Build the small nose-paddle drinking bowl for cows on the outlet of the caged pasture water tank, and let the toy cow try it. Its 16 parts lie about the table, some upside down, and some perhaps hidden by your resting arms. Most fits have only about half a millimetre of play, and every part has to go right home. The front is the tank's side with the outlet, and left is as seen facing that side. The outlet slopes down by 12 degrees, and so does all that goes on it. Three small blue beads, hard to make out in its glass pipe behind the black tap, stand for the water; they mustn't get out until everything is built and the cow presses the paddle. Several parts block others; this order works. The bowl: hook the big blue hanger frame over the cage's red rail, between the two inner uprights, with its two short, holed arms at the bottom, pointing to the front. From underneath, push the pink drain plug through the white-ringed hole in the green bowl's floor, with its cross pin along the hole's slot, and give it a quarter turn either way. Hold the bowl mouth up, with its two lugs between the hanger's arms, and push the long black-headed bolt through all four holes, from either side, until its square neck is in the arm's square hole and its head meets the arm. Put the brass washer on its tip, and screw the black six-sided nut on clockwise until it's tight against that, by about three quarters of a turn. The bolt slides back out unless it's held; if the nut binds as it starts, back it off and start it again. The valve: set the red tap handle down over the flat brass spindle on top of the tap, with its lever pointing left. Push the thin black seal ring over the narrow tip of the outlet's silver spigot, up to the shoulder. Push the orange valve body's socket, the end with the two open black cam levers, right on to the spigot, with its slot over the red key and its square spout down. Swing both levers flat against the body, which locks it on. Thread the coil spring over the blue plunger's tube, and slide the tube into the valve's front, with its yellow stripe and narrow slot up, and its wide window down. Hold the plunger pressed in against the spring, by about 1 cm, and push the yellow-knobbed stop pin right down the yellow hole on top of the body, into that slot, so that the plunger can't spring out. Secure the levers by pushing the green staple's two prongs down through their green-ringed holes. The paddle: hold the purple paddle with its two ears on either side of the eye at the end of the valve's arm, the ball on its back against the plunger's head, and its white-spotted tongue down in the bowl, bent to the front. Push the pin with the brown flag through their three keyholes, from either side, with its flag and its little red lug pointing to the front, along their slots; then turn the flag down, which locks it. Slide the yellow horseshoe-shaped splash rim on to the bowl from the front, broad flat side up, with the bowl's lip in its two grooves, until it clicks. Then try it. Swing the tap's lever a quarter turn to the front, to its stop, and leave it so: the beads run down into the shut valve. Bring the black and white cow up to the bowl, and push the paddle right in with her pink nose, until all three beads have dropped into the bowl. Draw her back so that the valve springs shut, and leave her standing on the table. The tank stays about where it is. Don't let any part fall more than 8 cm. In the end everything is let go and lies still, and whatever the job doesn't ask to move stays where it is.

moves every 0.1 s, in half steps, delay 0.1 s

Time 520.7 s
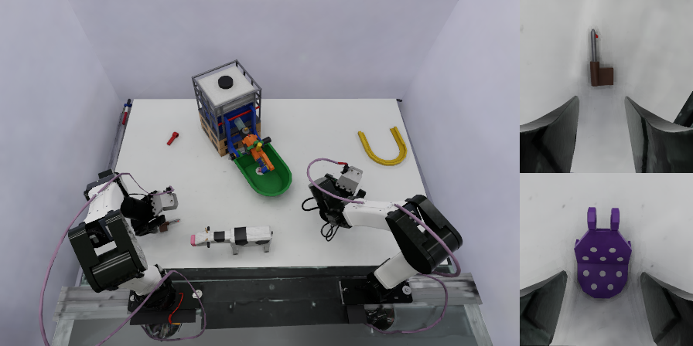C559 R576739374544553573586499449081 L428735347547587515530500405050

R497496505
R495498505
R495498505
R495500503
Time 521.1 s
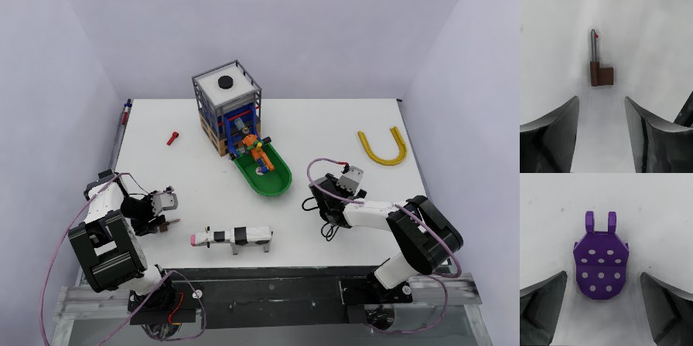C559 R577739375544552573586499448081 L428735347547587515530500405050

R495500503
R497500503
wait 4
R498488490490490510496
R496476480482482518500
R494462473476476530491
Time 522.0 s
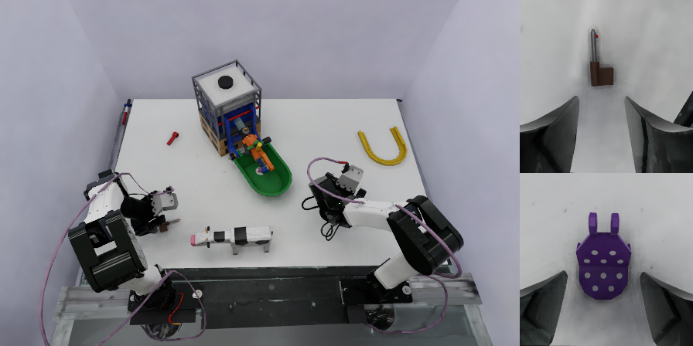C559 R576737374541555573587501450078 L428735347547587515530500405050

R497460468473474535494
R497472466467476538490
R494484462464480541493
R495492466465486545490
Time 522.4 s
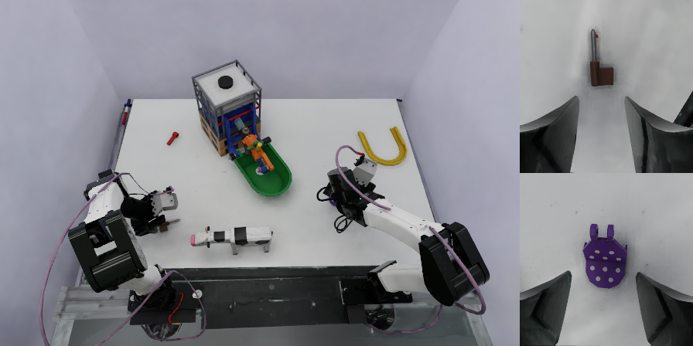C559 R578728373526566571588515454067 L428735347547587515530500405050

R495492468465492547494
R494494473470500548491
R493492477472506549494
R490492482472512551491
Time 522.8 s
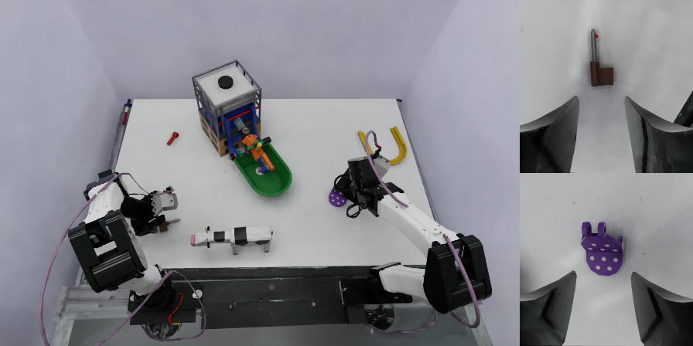C559 R580725371513577562582526449056 L428735347547587515530500405050

R492492483472516551495
R491496486472518551492
R491502486472520549495
R491504486470522550492
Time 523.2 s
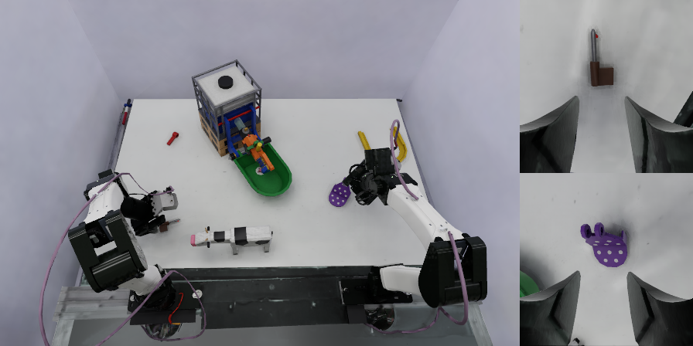C559 R582722372503584554569537438047 L428735347547587515530500405050

R492502490472524547495
R494500491471526545493
R494500491471528545500
R494502491469530544493
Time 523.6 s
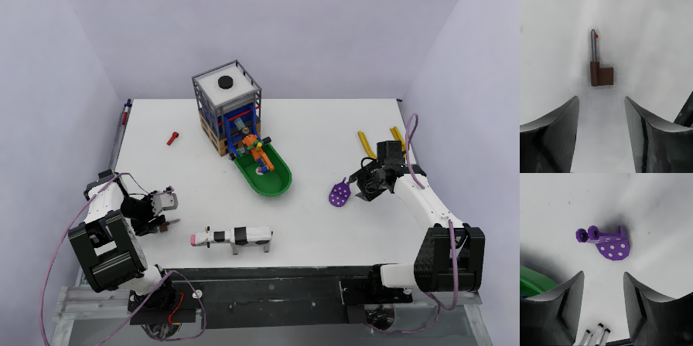C559 R584722373495590544551540424039 L428735347547587515530500405050

R494504491469532544500
R494504491466532542493
R493504489466532542500
R494502491466532542494
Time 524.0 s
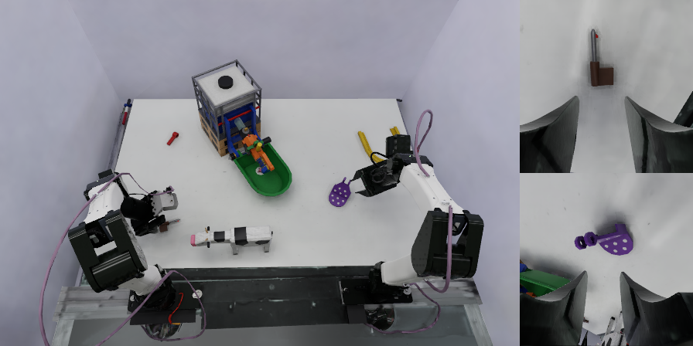C559 R586722374488593534531536412032 L428735347547587515530500405050

R493504489466534542500
R493504489464534543494
R493504489464534541500
R493502489462534541500
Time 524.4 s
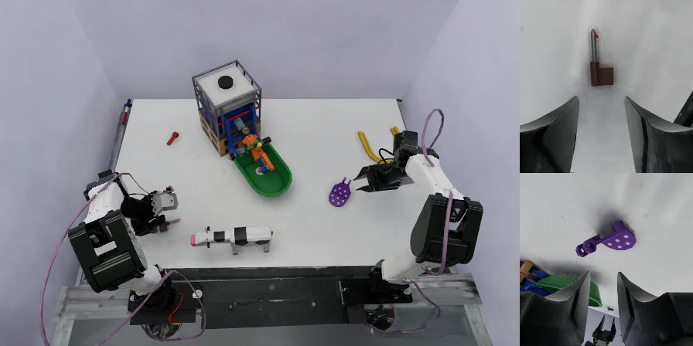C559 R588723375479595524511527404025 L428735347547587515530500405050

R492502490462536541500
R491502488462536541500
R491500488462536541500
R491500488460536542500
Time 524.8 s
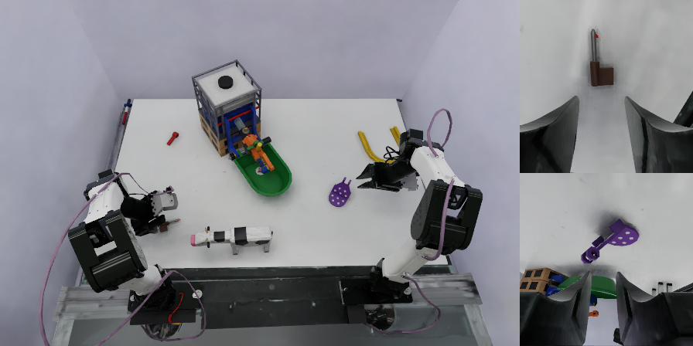C559 R590724377471594515492513401025 L428735347547587515530500405050

R491498486458536542500
R491498486456536541500
R488496484456536541500
R488496484456538541500
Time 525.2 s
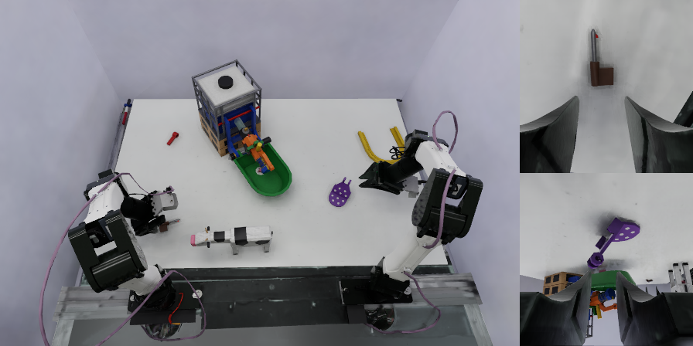C559 R592725378461592506475496403025 L428735347547587515530500405050

R488494484456538541500
R488494484454538541500
R487494487452538541500
R484496485452538541500
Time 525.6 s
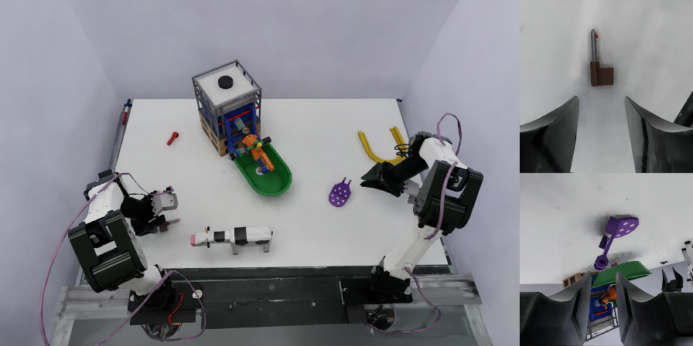C559 R594727379452588498462477411025 L428735347547587515530500405050

R482498484450538544500
R478500482461530537500
R474500485472522529500
R472500486480516523500
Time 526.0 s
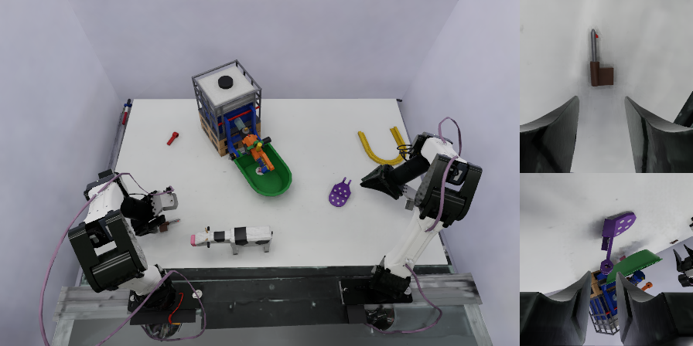C559 R594729379443582492454460420025 L428735347547587515530500405050

R472500486482512522500
R472506484484510522500
R469512482484508520500
R471512482486508520500
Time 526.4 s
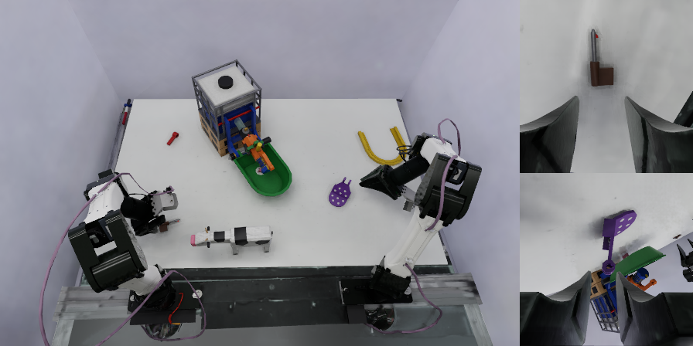C559 R594730379441581492453458422025 L428735347547587515530500405050

R474506483486508520500
R476502483488508519500
R476500483488506519500
R476500483488506519500
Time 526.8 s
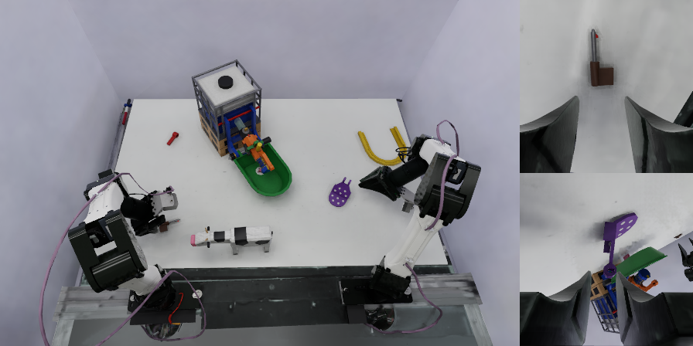C559 R594731379441580492453458423025 L428735347547587515530500405050

R476500483487506517500
R478498484487506517500
R483496487490504512500
R490492492493504508500
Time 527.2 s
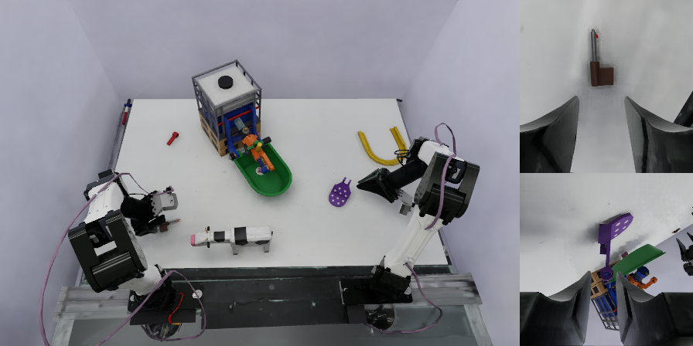C559 R591732378436576491454452426025 L428735347547587515530500405050

R494494493
R497496495
hold
hold
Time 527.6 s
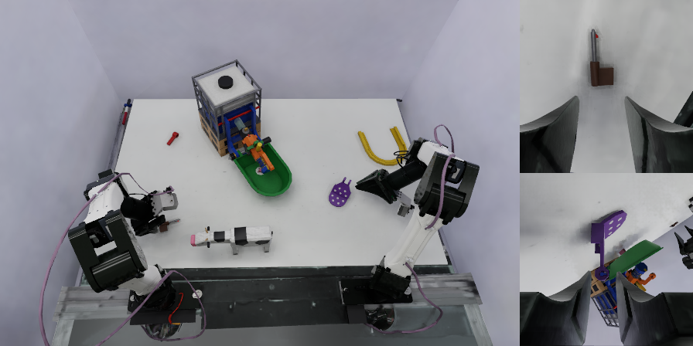C559 R590731377434574489454449427025 L428735347547587515530500405050

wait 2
R494510501
R488520501500498500500
R484526503
R485528507
R486528511
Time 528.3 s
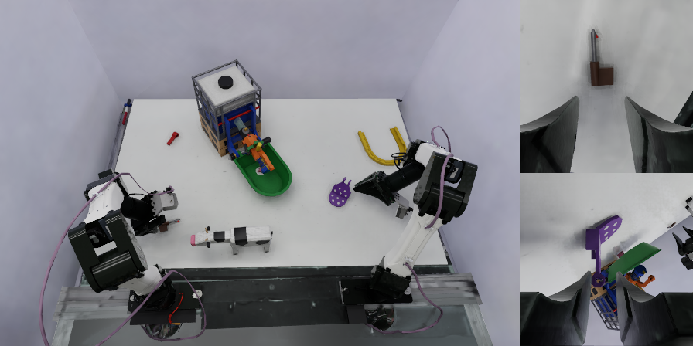C559 R588733375434574487455447428025 L428735347547587515530500405050

R488530509
R492524512
R492524512
R492522512
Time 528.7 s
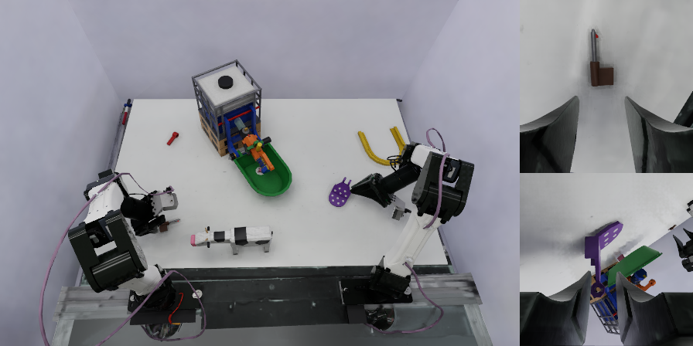C559 R587735375434574488455447428025 L428735347547587515530500405050

R490526508
R490522508
R494518510
R499514513
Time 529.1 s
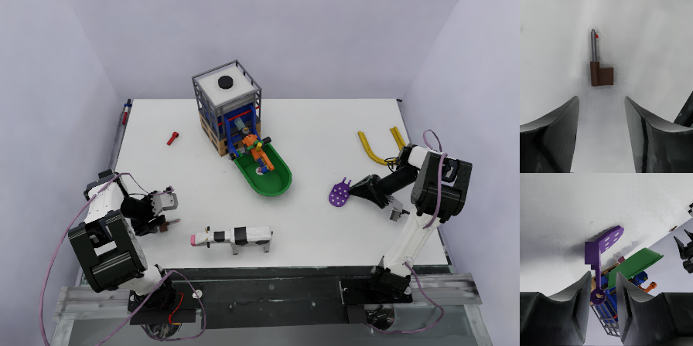C559 R585737375434574487455447428025 L428735347547587515530500405050

R501514512
R500512510
R500510508
R499506506
